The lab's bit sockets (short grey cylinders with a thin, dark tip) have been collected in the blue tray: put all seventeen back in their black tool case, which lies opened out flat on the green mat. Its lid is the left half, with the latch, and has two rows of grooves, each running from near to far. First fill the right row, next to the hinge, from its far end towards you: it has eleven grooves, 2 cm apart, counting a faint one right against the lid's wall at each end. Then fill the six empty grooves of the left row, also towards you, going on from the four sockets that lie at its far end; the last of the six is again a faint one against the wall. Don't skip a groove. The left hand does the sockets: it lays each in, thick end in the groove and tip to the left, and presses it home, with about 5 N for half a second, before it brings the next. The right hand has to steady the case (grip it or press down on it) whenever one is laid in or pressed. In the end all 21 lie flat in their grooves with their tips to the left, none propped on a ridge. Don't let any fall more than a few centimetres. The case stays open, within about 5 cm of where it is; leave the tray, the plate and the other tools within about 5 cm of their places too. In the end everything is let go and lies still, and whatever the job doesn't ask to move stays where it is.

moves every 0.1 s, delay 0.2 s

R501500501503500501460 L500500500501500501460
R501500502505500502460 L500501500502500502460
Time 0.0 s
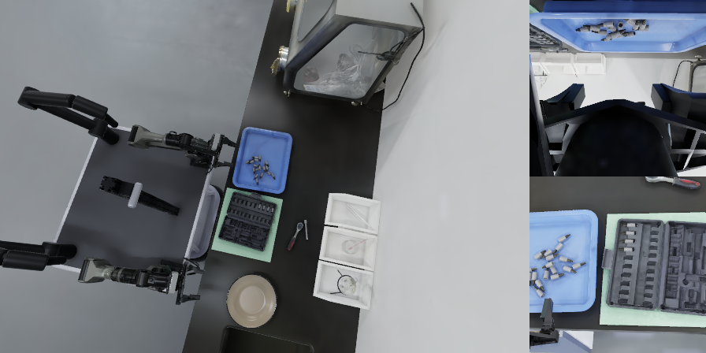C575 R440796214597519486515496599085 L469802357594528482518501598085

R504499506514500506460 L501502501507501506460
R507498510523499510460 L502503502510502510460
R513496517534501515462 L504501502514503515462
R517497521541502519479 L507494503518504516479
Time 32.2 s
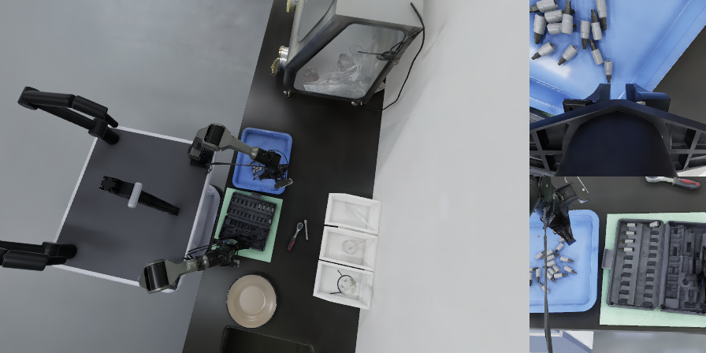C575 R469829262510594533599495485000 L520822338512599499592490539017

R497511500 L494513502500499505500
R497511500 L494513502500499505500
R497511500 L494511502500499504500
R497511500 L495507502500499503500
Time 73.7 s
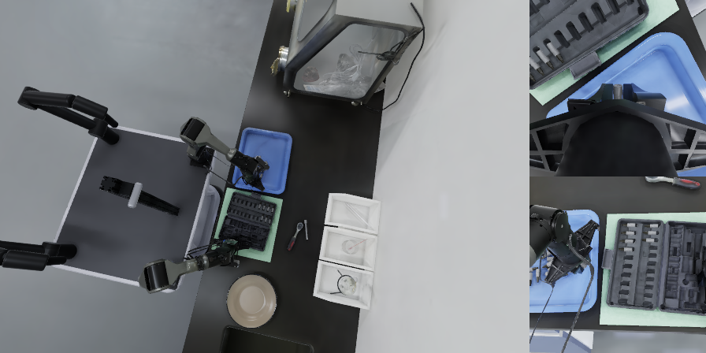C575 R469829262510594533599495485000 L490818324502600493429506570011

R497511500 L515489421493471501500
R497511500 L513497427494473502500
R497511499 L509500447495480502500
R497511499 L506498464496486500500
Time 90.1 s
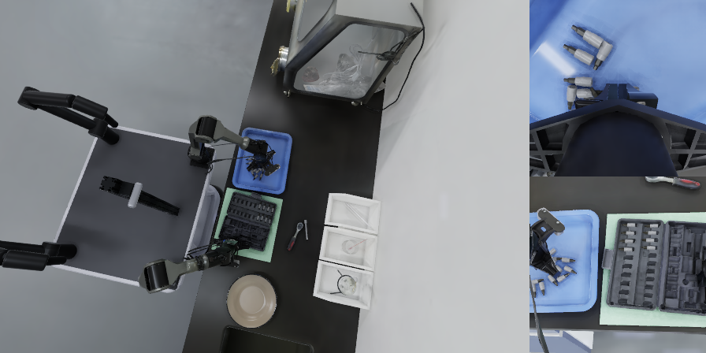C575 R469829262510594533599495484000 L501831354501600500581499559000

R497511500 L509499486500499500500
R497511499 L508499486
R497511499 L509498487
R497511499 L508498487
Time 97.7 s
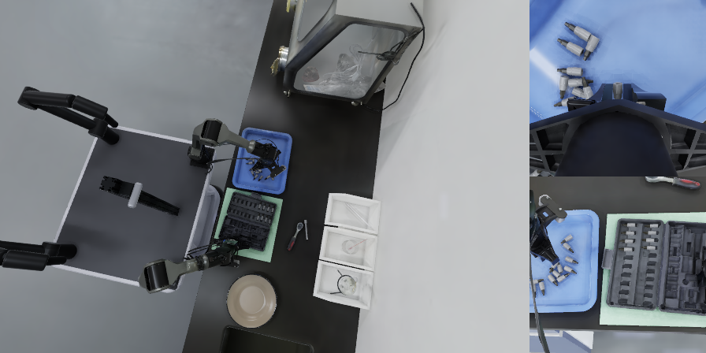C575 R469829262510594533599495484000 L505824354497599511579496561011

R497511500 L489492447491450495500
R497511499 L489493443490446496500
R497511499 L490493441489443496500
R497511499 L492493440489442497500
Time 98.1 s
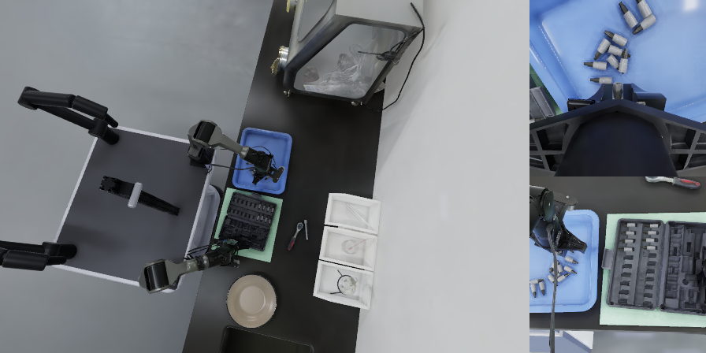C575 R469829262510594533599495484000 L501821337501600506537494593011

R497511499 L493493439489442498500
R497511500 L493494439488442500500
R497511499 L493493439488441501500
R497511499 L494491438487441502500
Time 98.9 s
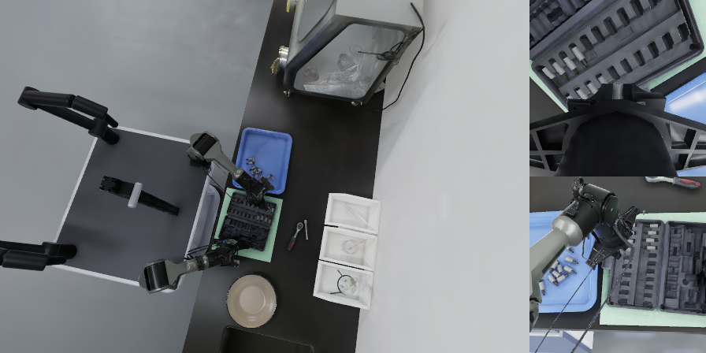C575 R469829262510594533599495484000 L493821301501600493423505563011

R497511499 L500502469494472503500
R497511499 L501498478494481501500
R497511499 L503493485495490500500
R497511499 L504491489495494499500
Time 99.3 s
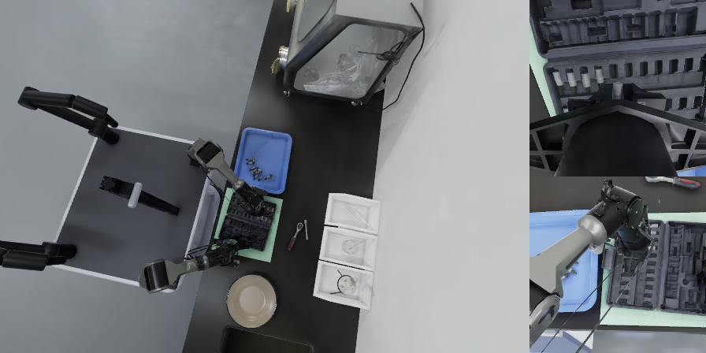C575 R469829262510594533599495484000 L492825292498600491406501533011

R497511499 L503490491495497498500
R497511500 L502490492496498499500
R497511500 L502490492496498499500
R497511499 L502490492495498498500
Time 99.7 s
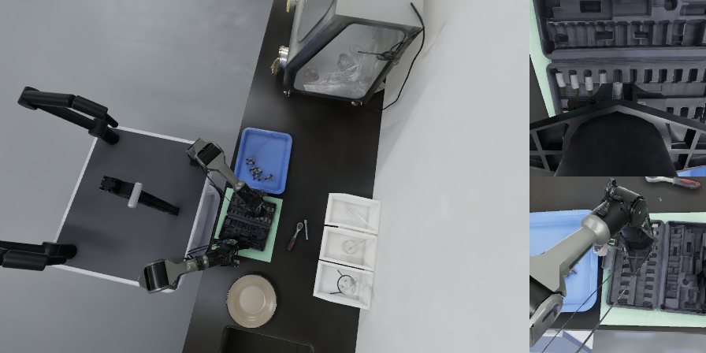C575 R469829262510594533599495484000 L492826291499600491405502530011

R497511499 L501491494496498499500
R497511499 L501492496497499499500
R497511499 L501493497
R497511499 L501495498
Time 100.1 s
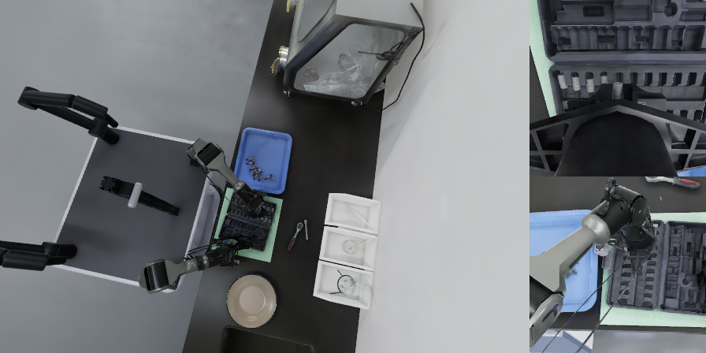C575 R469829262510594533599495484000 L492825289498599489404502528011

R497511499 L501496499
R497511499 L501498499
R497511499
R497511500
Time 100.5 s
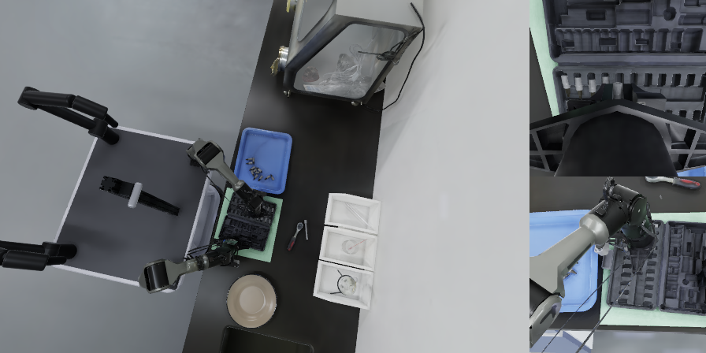C575 R469829262510594533599495484000 L492823289499599488404503528011

R497511500
R497511499 L500507501501500501500
R497511499 L499513502503500502500
R497511500 L499516503503500503500
R497511499 L498520503504500504500
R497511499 L498517503504500503500
R497511499 L499514503503500502500
R497511499 L499509502502500502507
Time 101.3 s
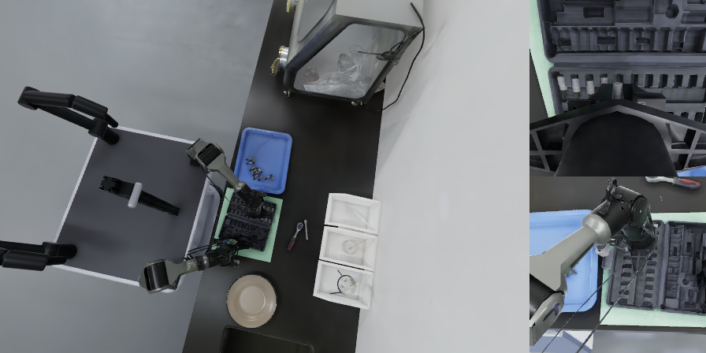C575 R469829262510594533599495484000 L492827289497599490404500528011

R497511499 L499507502502500501507
R497511500 L500501502501501499500
R497511499 L501497501501503498500
R497511499 L501497501501505495500
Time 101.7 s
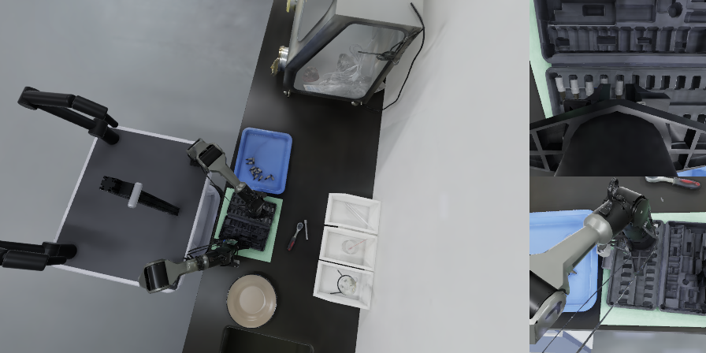C575 R469829262510594533599495484000 L492827289497599489404500528017

R497511499 L502497501501507493500
R497511499 L506497501502514486500
R497511499 L509498501503520480500
R497511499 L511498500503525477500
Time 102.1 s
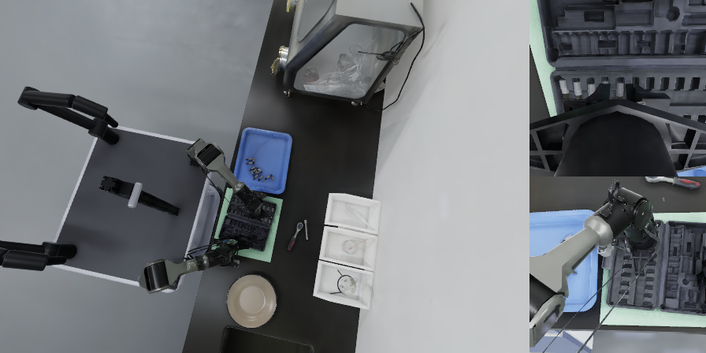C575 R469829262510594533599495484000 L493826288503599488406507533017

R497511499 L513498498503527476500
R497511499 L512500499503523480500
R497511499 L511501500503519484500
R497511499 L509502501503512489500
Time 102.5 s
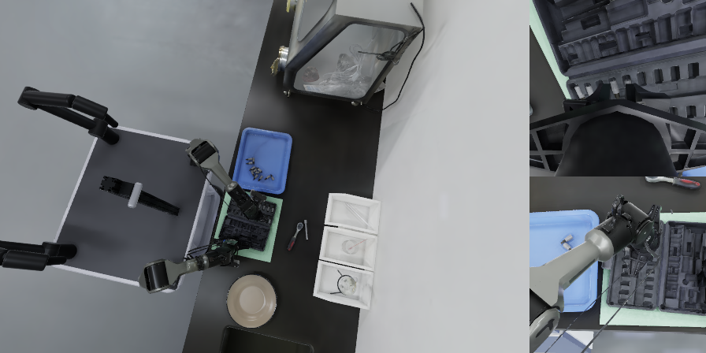C575 R469829262510594533599495484000 L495825287520597487418524552017

R497511499 L507501501502508493500
R497511499 L505501501502505496500
R497511499 L504500501501504496500
R497511499 L504500501501504497500
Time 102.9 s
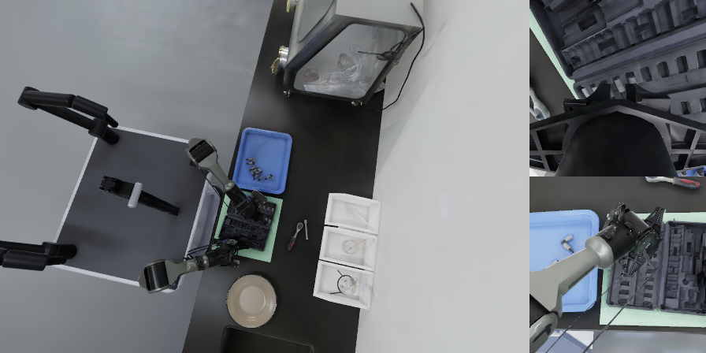C575 R469829262510594533599495484000 L496825287526595485427530561017

R497511499 L504500501501504497500
R497511499 L503505501502503498500
R497511499 L502511502503502500500
R497511500 L500515503504501501500
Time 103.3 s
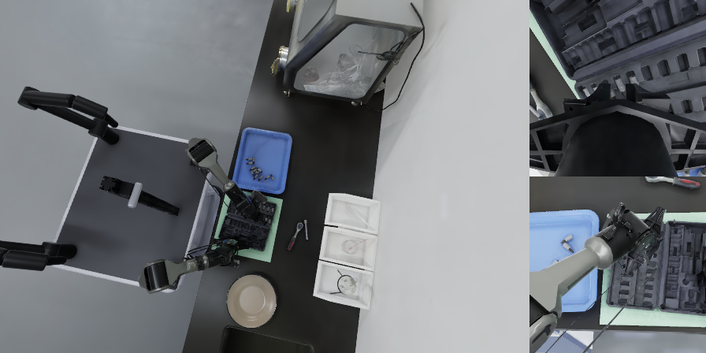C575 R469829262510594533599495484000 L496825287528595485428531563017

R497511499 L499519503504500503500
R497511499 L499517503503500502500
R497511499 L499512502
R497511499 L499512502
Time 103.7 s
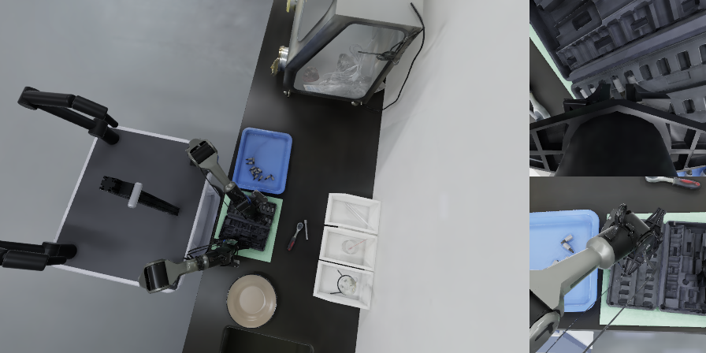C575 R469829262510594533599495484000 L497827288527595486429530564017

R497511499 L499512502502500502500
R497511499 L499512502503500502500
R497511499 L499511502503500502500
R497511499 L499510502
R497511499 L499510502
R497511499 L499499502
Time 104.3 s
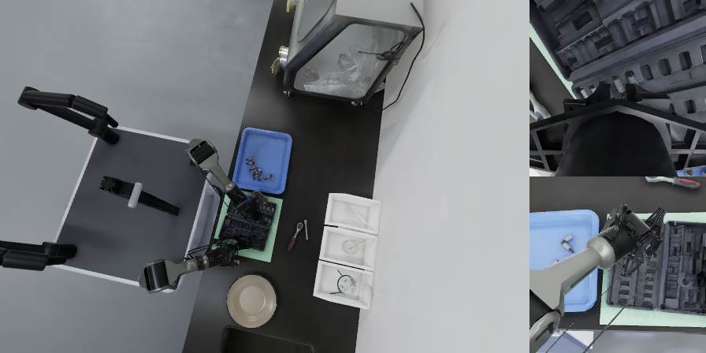C575 R469829262510594533599495484000 L497827287528595486429530564017

R497511499 L499488503
R497511499 L499481504501502500500
R497511500 L500475506500504498500
R497511499 L504474511502511497500
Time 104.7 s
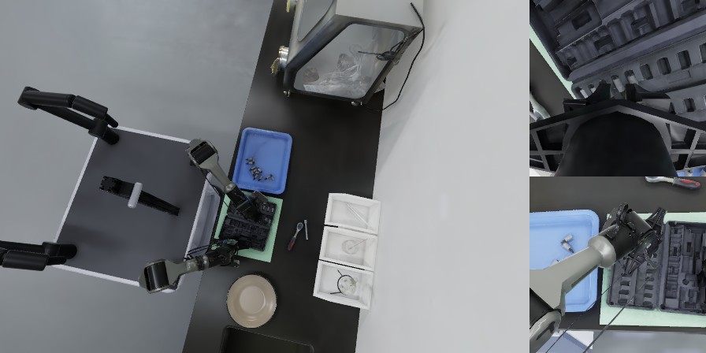C575 R469829262510594533599495484000 L497827288527596488430527566017

R497511499 L506476517505518496500
R497511500 L510484528511528497500
R497511499 L513490535514535497500
R497511499 L515493540517541498500
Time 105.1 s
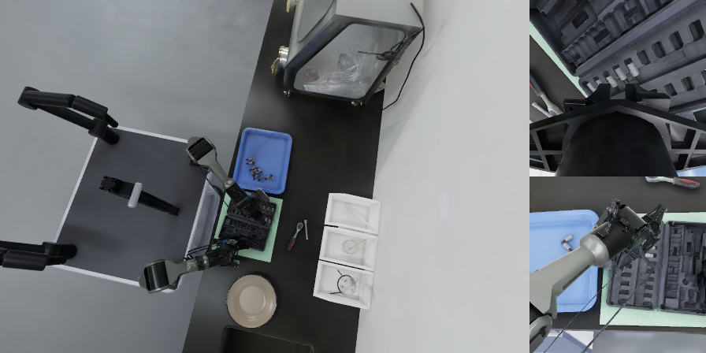C575 R469829262510594533599495484000 L498821290528595487442528577017

R497511499 L515494542518544499500
R497511499 L515494542517546500500
R497511499 L515494542516547501500
R497511499 L515493541515548501500
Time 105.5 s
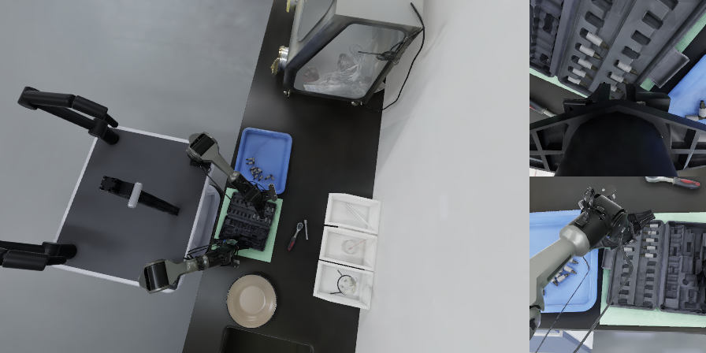C575 R469829262510594533599495484000 L505821304524597493491509599017

R497511499 L515492540513548501500
R497511499 L516493539512548502500
R497511500 L516495539511547503500
R497511500 L515504537509546505500
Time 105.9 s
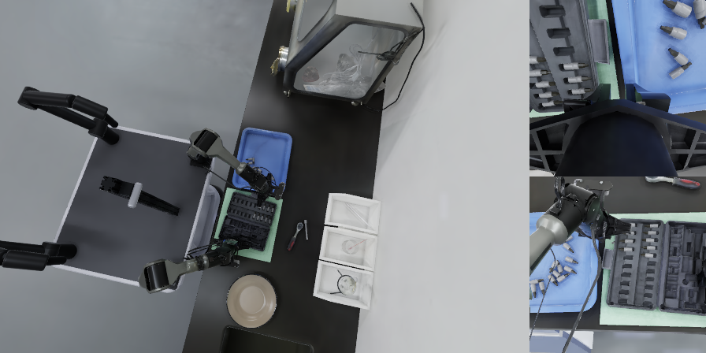C575 R469829262510594533599495484000 L510821318519598497545494589017

R497511499 L513513536508544508500
R497511499 L510517530506537509500
R497511499 L507515524504531508500
R497511499 L503508514502520506500
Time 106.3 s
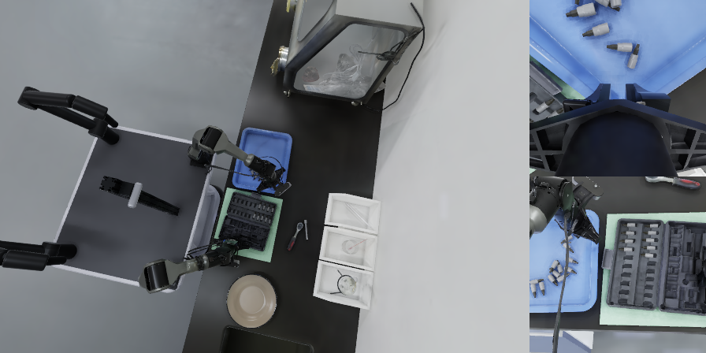C575 R469829262510594533599495484000 L515823329513599499580490559017

R497511499 L501503508500512505500
R497511499 L499499503498504504500
R497511499 L497497500498501503500
R497511499 L496497499498499503500
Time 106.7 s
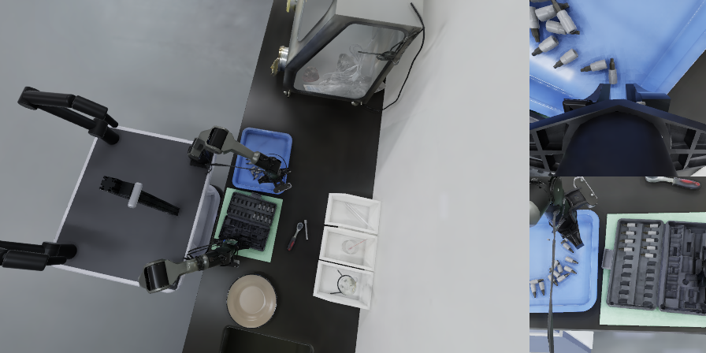C575 R469829262510594533599495484000 L518827335508600500593492536017

R497511500 L496497499498498503500
R497511499 L496496499498498503500
R497511499 L496496499498498502500
R497511499 L497497499498498502500
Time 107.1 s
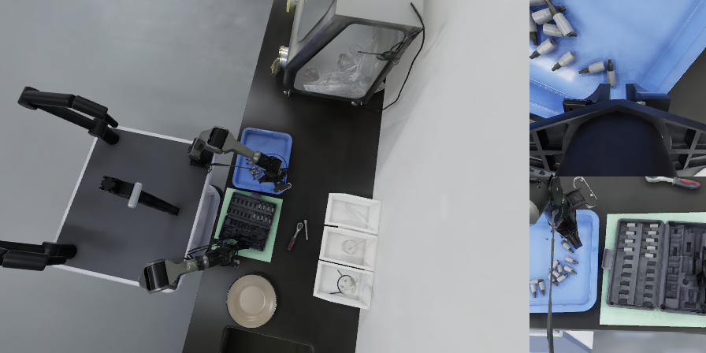C575 R469829262510594533599495484000 L518827335507600500593493536017

R497511499 L498498500
R497511499 L499498500
R497511499 L499498500
R497511499
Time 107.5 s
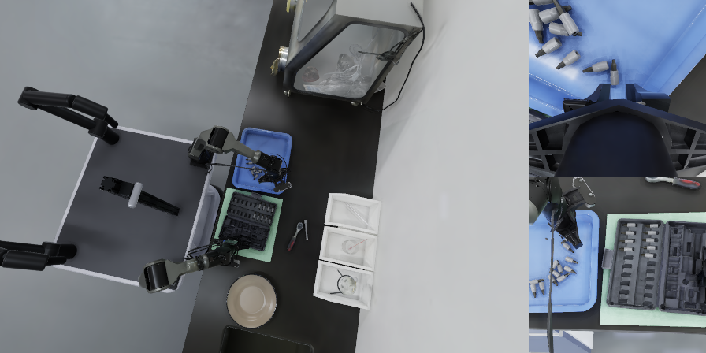C575 R469829262510594533599495484000 L517827335505600498592496538017

R497511499
R497511499
R497511499
R497511499
R497511499 L499506500501500502500
R497511499 L497514501502500504500
R497511499 L497518501502500505500
R497511499 L496521502502500505500
R497511499 L496518501502500505500
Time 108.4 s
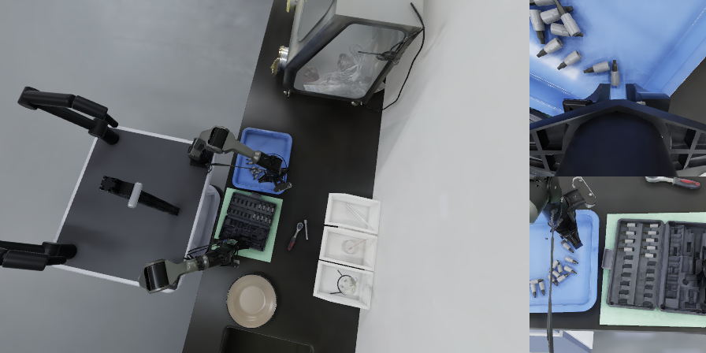C575 R469829262510594533599495484000 L517828335504600499593497538017

R497511499 L497514501501500504500
R497511500 L498511501
R497511499 L498509501
R497511499 L499507501501500501490
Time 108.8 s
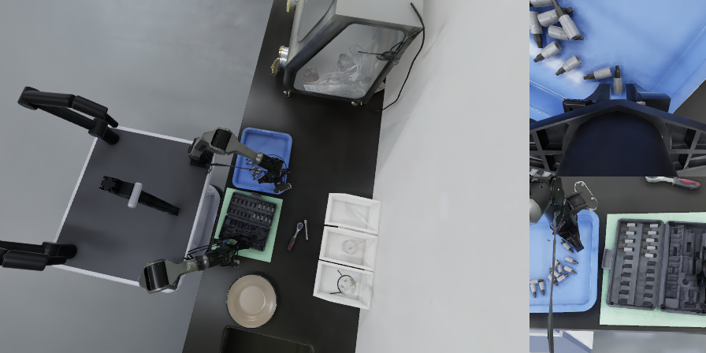C575 R469829262510594533599495484000 L516832335500600500593500538017

R497511499 L499506500501500501490
R497511499 L499506500
R497511499 L499506500
R497511499 L499506500
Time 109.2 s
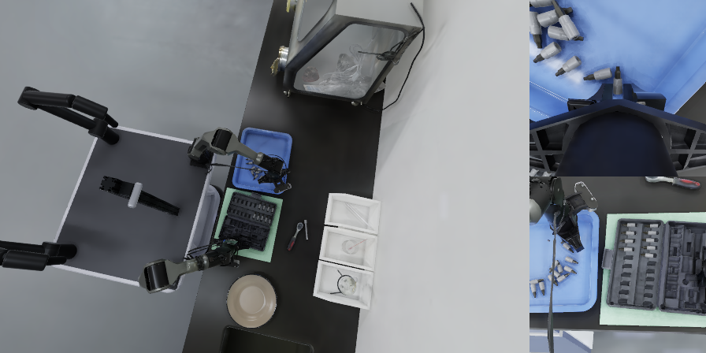C575 R469829262510594533599495484000 L516832335500600500593500538011

R497511499 L499506501501500501504
R497511499 L499505501
R497511499 L499505501
R497511499 L498505501
R497511499 L498505501
R497511499 L498494501
R497511499 L498484502
R497511499 L495472496500502498500
R496511499 L492461489498505494500
R497511499 L482458470497512492500
R497511499 L472462454498519493500
R497511499 L462475440499525496500
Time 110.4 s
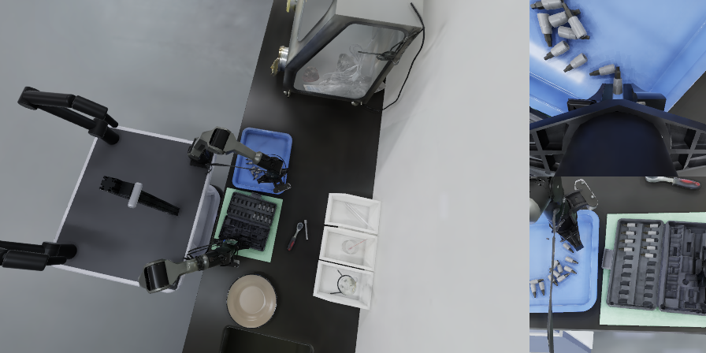C575 R469829262510594533599495484000 L514825332503600499594498535011

R497511499 L458484435500528498500
R497511499 L457489434500529498500
R497511499 L458490435499529497500
R497511499 L461499437499527498500
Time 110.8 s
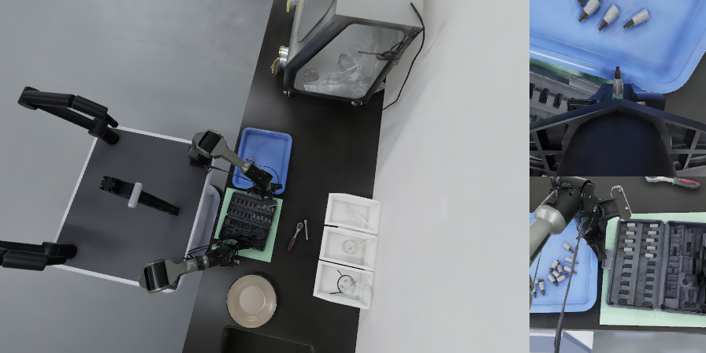C575 R469829262510594533599495484000 L501821311504600497600496506011

R497511499 L464508439501525500500
R497511499 L474512454501518501500
R497511499 L482511469501513501500
R497511499 L491502485500507500500
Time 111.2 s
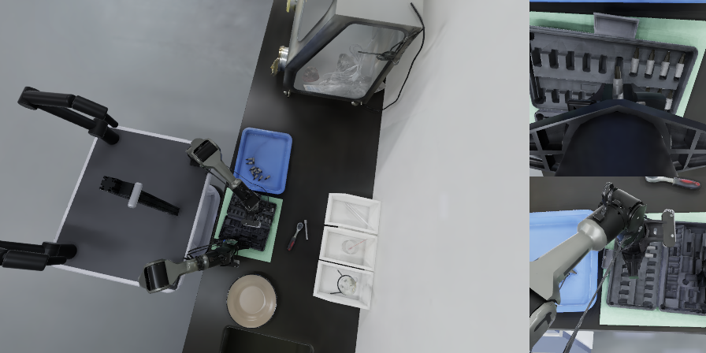C575 R469829262510594533599495484000 L489825291502600498597497478011

R497511499 L497495492499503499500
R497511500 L500492495
R497511499 L500491495
R497511499 L500491496
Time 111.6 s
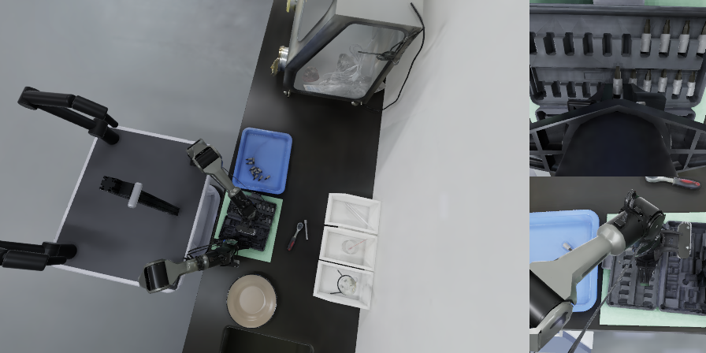C575 R469829262510594533599495484000 L487828289501600499596499474011

R497511499 L499492496
R497511499 L499493497
R497511499 L499493498
R497511499 L500494499
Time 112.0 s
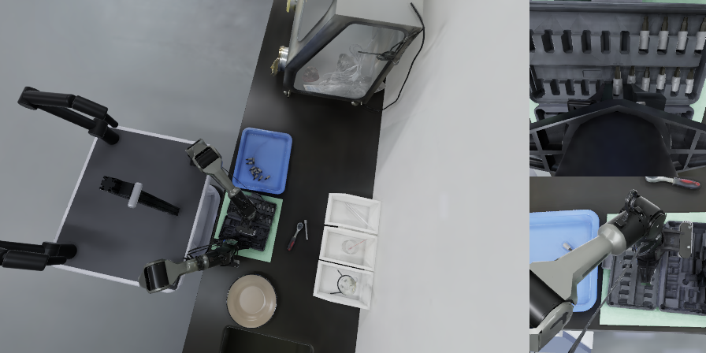C575 R469829262510594533599495484000 L487827288501600499596498473011

R497511499 L500495500
R497511500 L500497500
R497511499
R497511499
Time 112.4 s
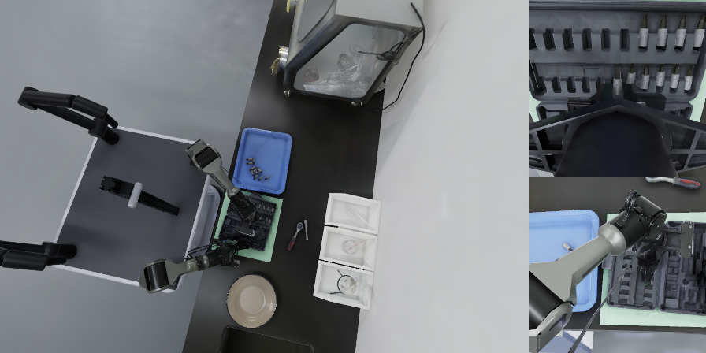C575 R469829262510594533599495484000 L487826288502600498596498473011

R497511499
R497511499
R497511499 L499506502502500501500
R497511499 L499512503503500502500
R497511499 L499513503503500503500
R497511499 L499514503503500503500
R497511499 L499511502502500502514
R497511499 L500506501501500501507
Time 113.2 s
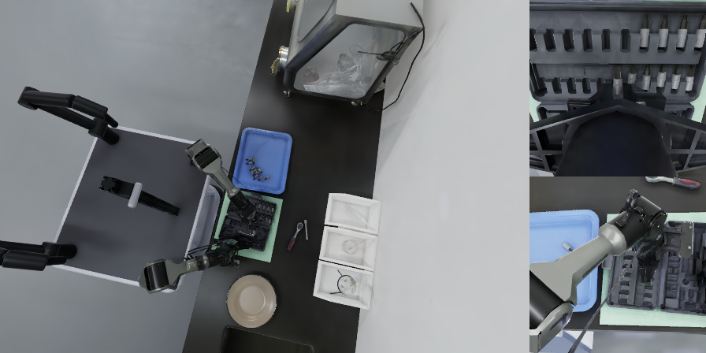C575 R469829262510594533599495484000 L487827288501600499596499472011

R497511499 L501501501500501499500
R497511499 L502496501500503498500
R497511499 L503496501499505496500
R497511499 L504497501499506494500
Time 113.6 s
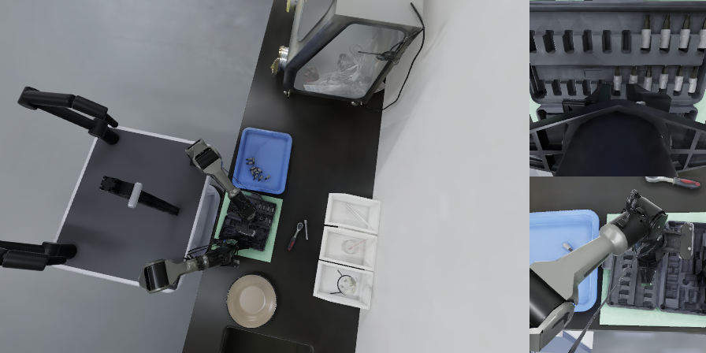C575 R469829262510594533599495484000 L487827288501600499596499471018

R497511499 L508498501497513488500
R497511499 L512498499495520483500
R497511499 L514497498494525480500
R497511499 L516497497494526478500
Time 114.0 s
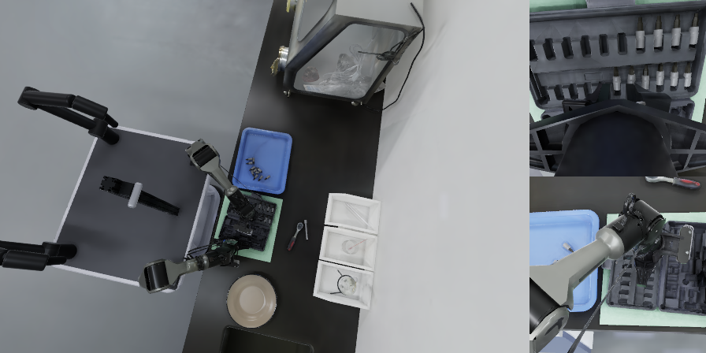C575 R469829262510594533599495484000 L487826289507600497592492462018

R497511499 L515499497496522482500
R497511499 L513501496497517485500
R497511499 L510502495497510491500
R497511499 L507502495497506494500
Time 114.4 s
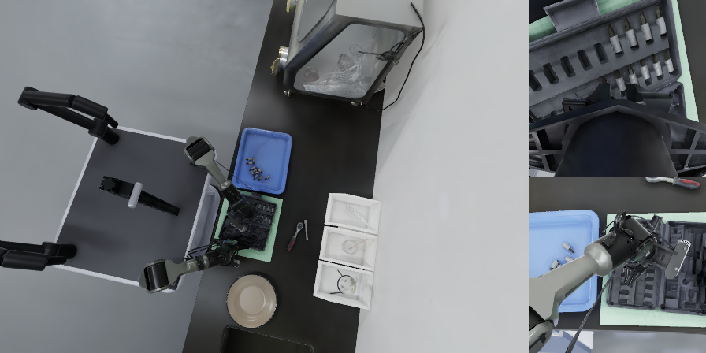C575 R469829262510594533599495484000 L491825290525596488575473439018

R497511499 L505501495498503496500
R497511499 L505501495498502497500
R497511499 L505501495498501497500
R497511499 L505501495498501498500
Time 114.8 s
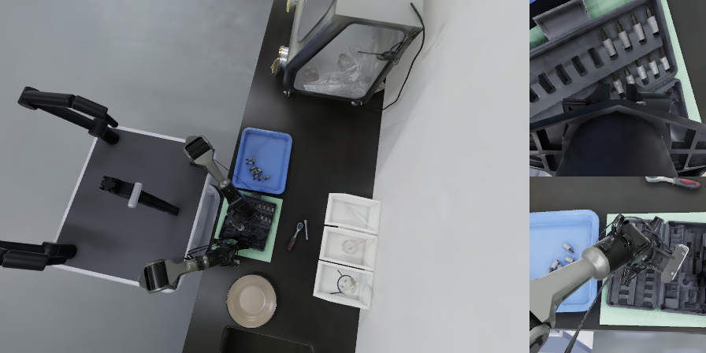C575 R469829262510594533599495484000 L491825290527595487571471436018

R497511499 L504506497499500499500
R497511499 L502512499501500501500
R497511499 L500516501503500502500
R497511499 L499519503504500503500
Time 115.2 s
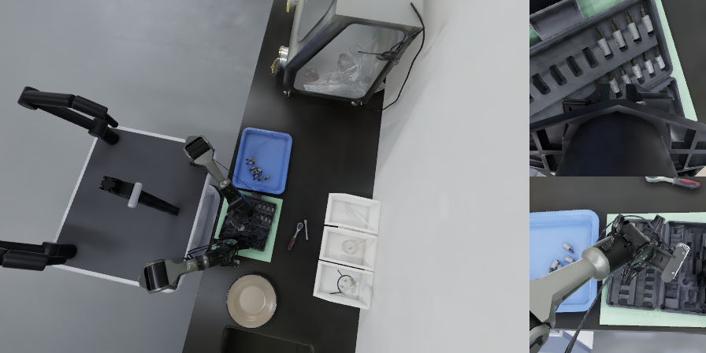C575 R469829262510594533599495484000 L492825289529595485570468436018

R497511499 L500514502503500502500
R497511499 L500511501
R497511499 L500511501
R497511499 L500511501
